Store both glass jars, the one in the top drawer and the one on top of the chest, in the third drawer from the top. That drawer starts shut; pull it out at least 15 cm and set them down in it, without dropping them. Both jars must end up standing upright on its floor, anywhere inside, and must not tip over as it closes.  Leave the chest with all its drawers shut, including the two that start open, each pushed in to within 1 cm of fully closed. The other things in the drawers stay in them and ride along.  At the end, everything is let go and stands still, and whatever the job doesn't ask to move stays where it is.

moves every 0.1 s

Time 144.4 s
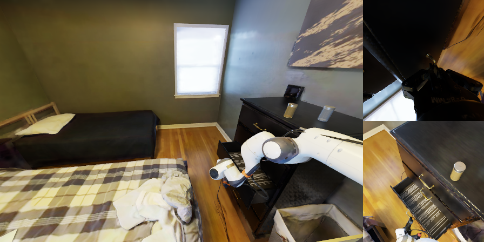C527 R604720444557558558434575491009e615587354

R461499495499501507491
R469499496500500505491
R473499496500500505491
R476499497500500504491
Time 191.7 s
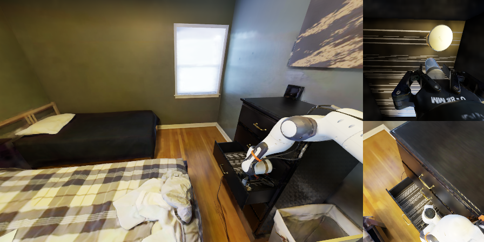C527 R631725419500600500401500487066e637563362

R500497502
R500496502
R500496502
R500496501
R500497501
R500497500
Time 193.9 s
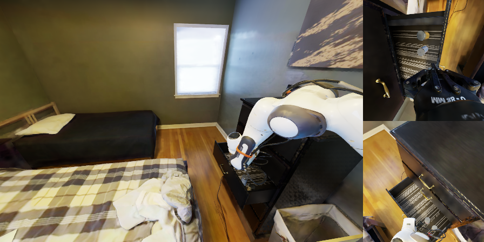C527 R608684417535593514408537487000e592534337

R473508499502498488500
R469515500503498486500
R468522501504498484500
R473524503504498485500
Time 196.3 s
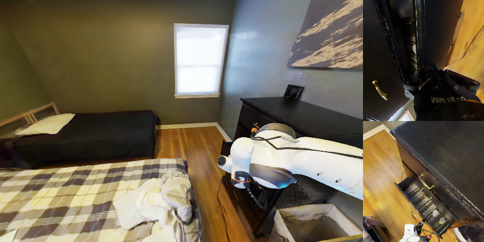C527 R626706424567568529430571492000e579571332

R559508497496501500500
R553508497496501500500
R556508497496500500500
R559508497496500499500
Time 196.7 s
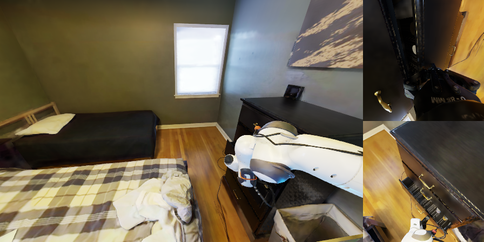C527 R637706425566569529429570494000e583571336

R555508497496499499500
R556508497496499498500
R553508497496499498500
R548508496495499498500e521507517
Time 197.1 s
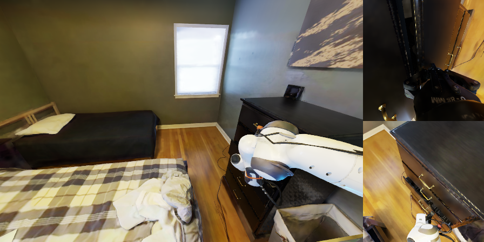C527 R648706427566569529429570494000e586572340

R543508496495498498500e520506516
R536508495495499499500
R532509494496500500500
R528509494497500500500
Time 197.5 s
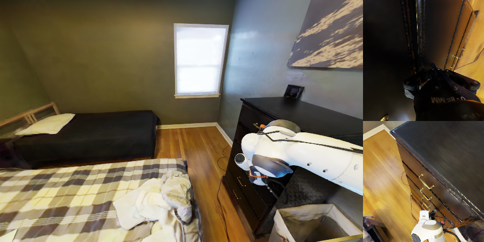C527 R655706428566569528430571492000e590573342

R525509494497500500500
R525508493497500499500
R528508493497500499500
R531508494497501499500
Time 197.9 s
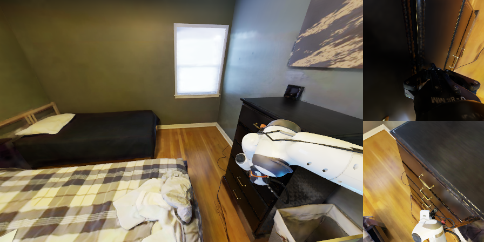C527 R656706428566570529429570492000e590573343

R533508494497501499500
R533508494497501499500
R533508494497501498500
R533508493497501498500
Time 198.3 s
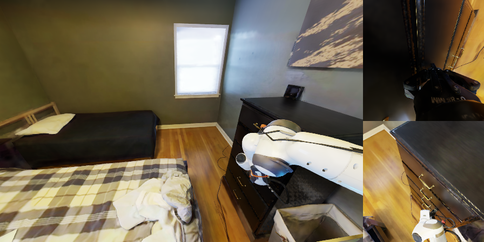C527 R656706428565570529429570492000e590573343

R533508493497501498500e516505511
R533508493497501498500e516505511
R533508493497502498500
R533508493496502498500
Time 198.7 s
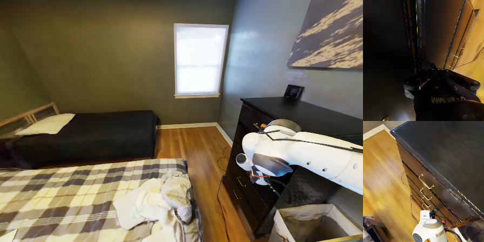C527 R656706428565570530429570492000e591573343

R533508493496502498500
R533508493496502498500
R523506492496502498500
R513504490496503498500
R498502489496503498500
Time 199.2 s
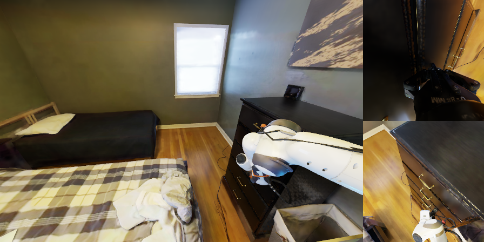C527 R656706428565570530429570491000e590572343

R484499487496503498500
R470497485497502499500
R452489482497502500500
R442480479496502500500
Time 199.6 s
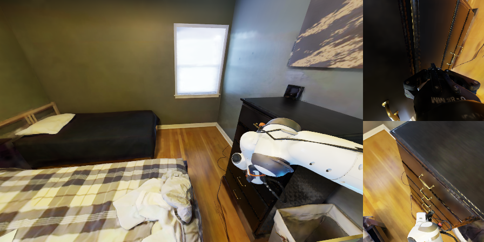C527 R647703428566568531431572492000e587569340

R444467476495502500540
R449456475495503501540
R463459475495503502540
R474466475494503502540
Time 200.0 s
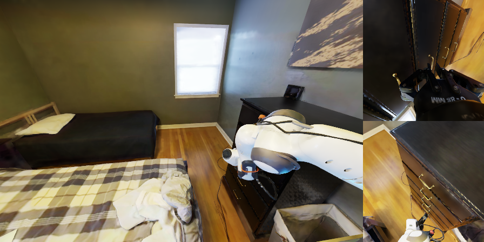C527 R630690427567567532431572493027e581558334

R489482477493503502540
R498495479493502501540
R503504482493501500540
R504508484493500500537
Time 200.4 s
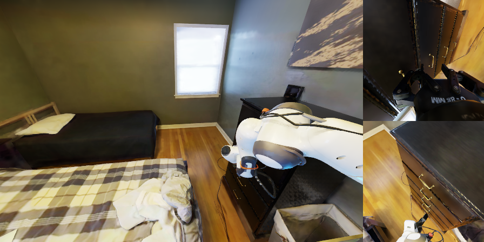C527 R628685425567568531430571495065e580551332

R503509485493500500527
R502509487493499500518
R501507489494500500508
R501504494496500501500
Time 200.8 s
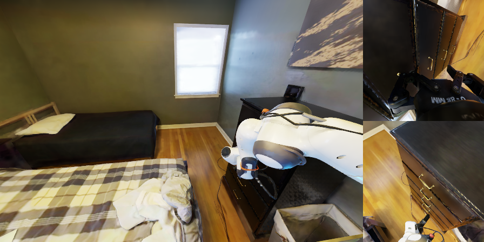C527 R628687422567568528431572491088e580551332

R501501498
R500500500
hold
hold
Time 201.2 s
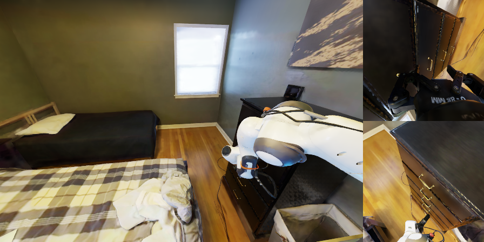C527 R628687422567570527430571490088e581550333

hold
hold
hold
hold
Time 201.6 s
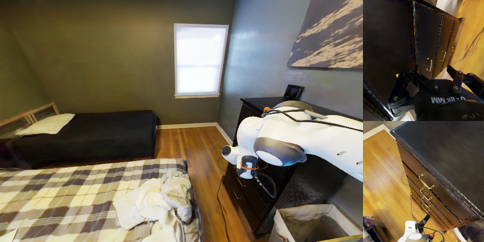C527 R628687421566570526430570491088e581550333

hold
hold
hold
hold
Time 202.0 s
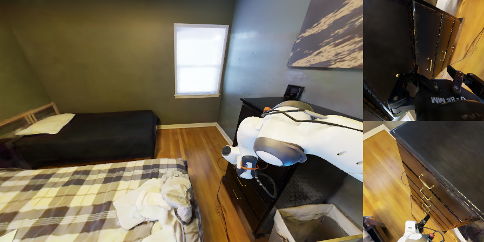C527 R628687421566570526430570491088e581550333

hold
hold
hold
hold
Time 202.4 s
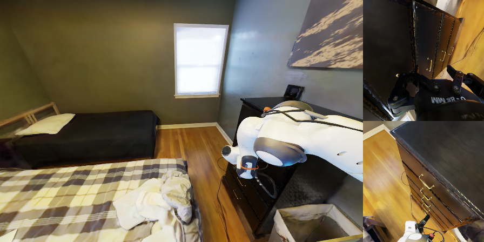C527 R628687421566570526430570491088e581550333

hold
hold
R502500501
R502500501
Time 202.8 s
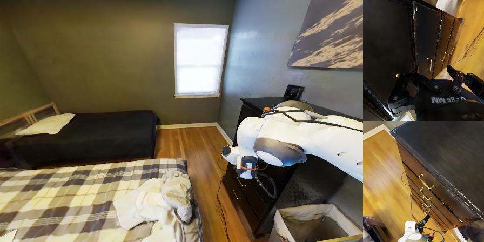C527 R628687421566570526430570490088e581550333

done
